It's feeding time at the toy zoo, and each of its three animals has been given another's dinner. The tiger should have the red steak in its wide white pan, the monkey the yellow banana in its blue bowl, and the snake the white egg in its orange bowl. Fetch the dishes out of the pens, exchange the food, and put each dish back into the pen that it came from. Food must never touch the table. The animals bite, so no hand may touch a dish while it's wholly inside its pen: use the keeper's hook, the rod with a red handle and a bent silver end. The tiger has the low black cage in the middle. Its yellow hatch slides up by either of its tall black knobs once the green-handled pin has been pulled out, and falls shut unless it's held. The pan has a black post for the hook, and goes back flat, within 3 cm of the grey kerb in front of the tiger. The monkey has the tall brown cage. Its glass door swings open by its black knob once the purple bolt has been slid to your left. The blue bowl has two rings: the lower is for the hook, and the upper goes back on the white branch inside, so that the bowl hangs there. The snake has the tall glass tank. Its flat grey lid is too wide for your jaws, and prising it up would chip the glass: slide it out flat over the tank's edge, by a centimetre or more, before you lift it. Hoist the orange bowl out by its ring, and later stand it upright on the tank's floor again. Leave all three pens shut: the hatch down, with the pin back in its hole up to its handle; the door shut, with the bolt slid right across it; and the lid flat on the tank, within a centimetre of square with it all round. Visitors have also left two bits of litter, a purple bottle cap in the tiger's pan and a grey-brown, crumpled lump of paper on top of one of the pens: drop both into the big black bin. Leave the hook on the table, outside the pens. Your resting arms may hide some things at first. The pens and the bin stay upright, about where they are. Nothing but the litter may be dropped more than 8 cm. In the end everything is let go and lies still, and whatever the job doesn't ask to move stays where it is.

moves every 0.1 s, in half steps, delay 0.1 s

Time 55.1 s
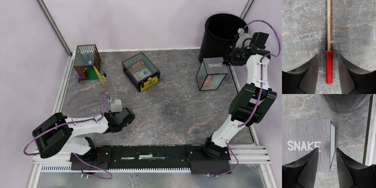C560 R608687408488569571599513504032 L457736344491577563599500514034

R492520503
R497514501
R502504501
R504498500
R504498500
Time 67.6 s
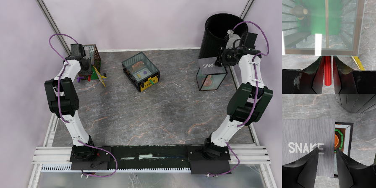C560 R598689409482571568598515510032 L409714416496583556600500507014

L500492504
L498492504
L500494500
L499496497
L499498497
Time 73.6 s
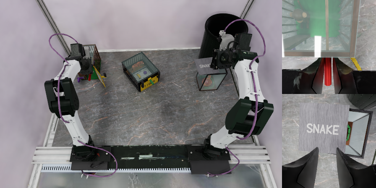C560 R587680398485570569598503518032 L410713417497582557600500506014

R499494497526492442500 L500496500
R503498499524494441500 L500496500
R505500498524496441500 L500496500
R505500498524496441500 L500496500
R505496498525496439500 L500496500
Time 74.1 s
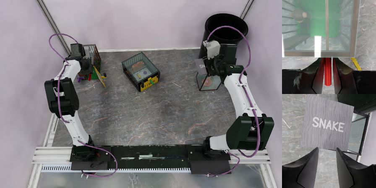C560 R581682394501562578591467525032 L410713417497582557600500506014

R505494498525496439500 L500496500
R505490498525498439500 L500496500
R505490498527498440500 L500496500
R504488495527498440500 L500496500
R505488494527498440500 L500496500
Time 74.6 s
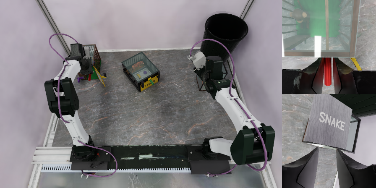C560 R577684390512551585576440525032 L410713417497582557600500506014

R503484493527500440500 L500496500
R502482495527500440500 L499494502
R501480494529500441500 L501494503
R500480491528500442500 L501494503
R499482488528500442500 L500494504
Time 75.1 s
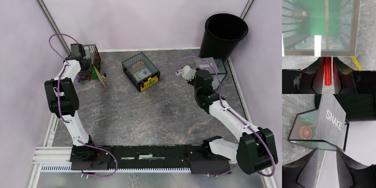C560 R574687387520535592550416521032 L410714416497582557600500506014

R496482489526500442500 L500494504
R496482489528500442500 L500494504
R494482489528502442500 L500494504
R495486491525502443500 L501496503
R494486493526502448500
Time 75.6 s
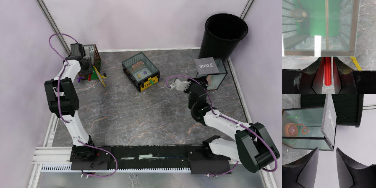C560 R570690383522514596515402511032 L410713417497582557600500506014

R503492512523500464500
R510502531521500479500
R510490551521500492500
R510478557521500498500
R503464556522498501500
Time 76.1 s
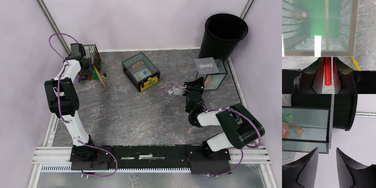C560 R571694386523505597499400505032 L410713417497582557600500506014

R498454549521498503500
R499466546514500502500
R504482539507500499500
R509492539
R510496537
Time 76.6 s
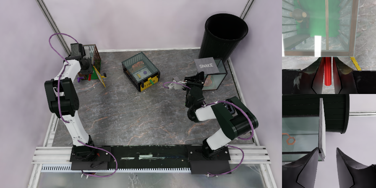C560 R571689392522498597502400497032 L410713417497582557600500506014

R506498531
R501502527497502497500
R501508522495502496500
R504514520492502494500
R503516517492502494500
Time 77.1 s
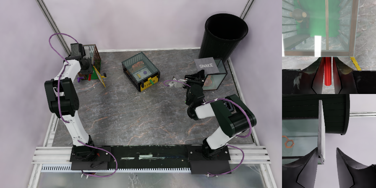C560 R572689395522498597502400497032 L410713417497582557600500506014

R503516517492502494500
R503514517494502495500
R503512517494502495500
R503510517495502496500
R504508515495502496500
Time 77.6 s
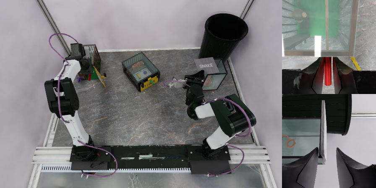C560 R572690395522499597501400499032 L410713417497582557600500506014

R505506513495502496500
R503504508
R500502504
hold
hold
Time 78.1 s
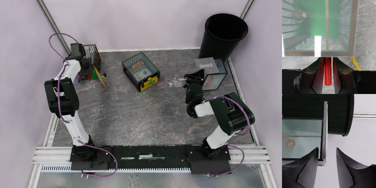C560 R572691397523501597499400501032 L410713417497582557600500506014

hold
hold
hold
R500498500502500501468 L492500499
R500498500502500501468 L486500496498498499490
R500498500502500501480 L477500496498494499490
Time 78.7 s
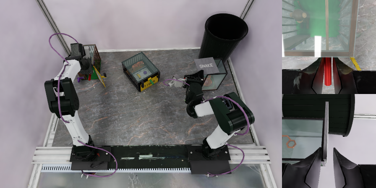C560 R572692397523501597499400502006 L410713417497582557600500506014

R500498500502500501495 L471500496498492499490
R500496500502500501495 L465500495498492499490
R500496500502500501495 L457500494500490500490
L459500493498490499490
L468500494498492499490
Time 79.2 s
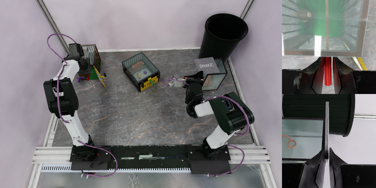C560 R572692397523501597498400502006 L407713417495582557600500509014

L482500496
L492500499500498500490
L495500498
L495500498
L495496498
L495490498
L495484496503500499490
L494480493
L496480494504500500490
L495478491
